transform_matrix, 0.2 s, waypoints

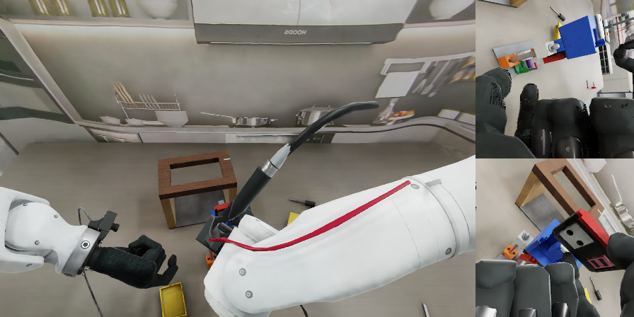R 395 7 256, 96 27 -2, 1 2 100, 39, tips -26 -123 181, -23 -177 181, -15 -132 119, 0 -126 108, 13 -127 98. L 360 148 147, 61 -21 -76, -38 -92 -4, 20, tips -8 141 186, -8 170 181, -9 142 118, 2 139 106, 16 129 87. Camera 96 -6 694, 72 1 -69, 3 -100 1
right matrix: -0.274 0.015 0.962 0.395 0.962 0.024 0.273 0.007 -0.019 1.000 -0.021 0.256; gripper: 0.039; thumb: -0.026 -0.123 0.181; index: -0.023 -0.177 0.181; middle: -0.015 -0.132 0.119; ring: 0.000 -0.126 0.108; little: 0.013 -0.127 0.098
left matrix: 0.695 -0.380 0.610 0.360 -0.317 -0.924 -0.215 0.148 0.645 -0.044 -0.762 0.147; gripper: 0.020; thumb: -0.008 0.141 0.186; index: -0.008 0.170 0.181; middle: -0.009 0.142 0.118; ring: 0.002 0.139 0.106; little: 0.016 0.129 0.087

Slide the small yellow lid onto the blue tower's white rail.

right matrix: -0.269 0.023 0.963 0.398 0.963 0.028 0.268 0.007 -0.021 0.999 -0.029 0.246; gripper: 0.033; thumb: -0.027 -0.123 0.181
left gripper: 0.019; thumb: -0.008 0.141 0.187; index: -0.009 0.170 0.182
